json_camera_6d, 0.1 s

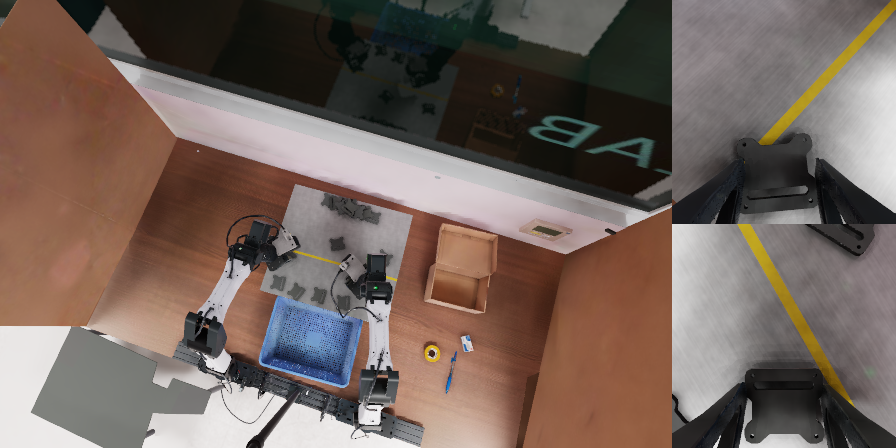R 63 181 1329, -31 -3 95, 72 -66 22, 49. L -167 103 1353, 50 10 86, 45 82 -35, 45. Camera 1475, -1 -27 -96
{"right": {"position": [0.063, 0.181, 1.329], "rotation": [-0.623, -0.748, -0.231, 0.716, -0.663, 0.216], "gripper": 0.049}, "left": {"position": [-0.167, 0.103, 1.353], "rotation": [0.742, -0.565, -0.362, 0.452, 0.819, -0.352], "gripper": 0.045}}

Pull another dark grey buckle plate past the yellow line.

{"right": {"position": [0.037, 0.179, 1.309], "rotation": [-0.814, -0.425, -0.396, 0.348, -0.902, 0.254], "gripper": 0.005}, "left": {"position": [-0.173, 0.111, 1.332], "rotation": [0.819, -0.180, -0.545, -0.013, 0.944, -0.331], "gripper": 0.000}}
